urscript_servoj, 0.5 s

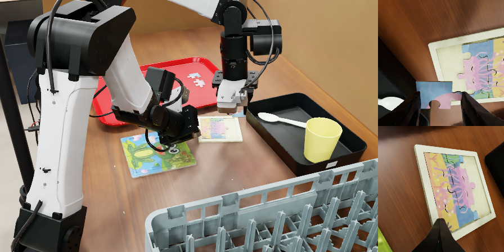R joints 52 117 51 24 22 -29, 334 85 18, 71 33 -63, 70 -45 56, 0. L joints -21 129 109 -64 -1 98, 431 80 72, 10 -4 -99, -87 48 -11, 38. Camera 101 -631 570, 23 78 -58, 96 -28 0
servoj([0.9042, 2.0376, 0.8974, 0.4233, 0.3891, -0.5040]) # right
rq_move(255) # right
servoj([-0.3580, 2.2523, 1.9064, -1.1151, -0.0144, 1.7018]) # left
rq_move(151) # left

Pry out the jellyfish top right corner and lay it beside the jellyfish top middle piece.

servoj([0.9059, 2.0506, 0.9186, 0.3874, 0.3942, -0.4997]) # right
servoj([-0.1604, 2.1290, 1.7290, -1.0588, -0.0152, 1.6960]) # left
rq_move(166) # left
